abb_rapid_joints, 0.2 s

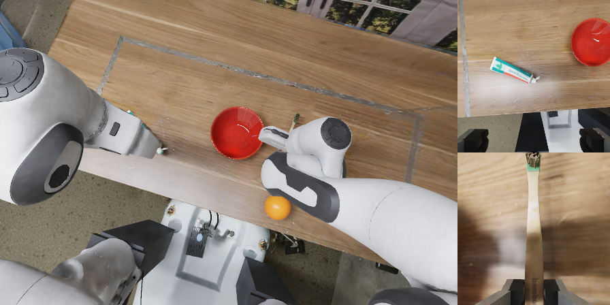R joints -17 31 26 -135 -12 164 63, 493 -123 40, 0 18 -98, -3 -98 -18, 14. L joints -1 -38 0 -158 -1 119 46, 328 246 313, -3 -2 -100, -1 -100 2, 78. Camera 291 -10 865, 16 5 -99, 34 -94 0
T_ROB_R: MoveAbsJ [-17.4,31.5,26.4,-134.7,-11.7,164.5,63.3], vmax, fine, tool0;
T_ROB_R: g_MoveTo 14.1;
T_ROB_L: MoveAbsJ [-0.8,-37.8,0.4,-158.0,-0.9,118.9,45.6], vmax, fine, tool0;
T_ROB_L: g_MoveTo 78.0;

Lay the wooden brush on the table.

T_ROB_R: MoveAbsJ [-15.2,34.8,24.7,-133.2,-12.4,166.3,62.5], vmax, fine, tool0;
T_ROB_R: g_MoveTo 9.0;
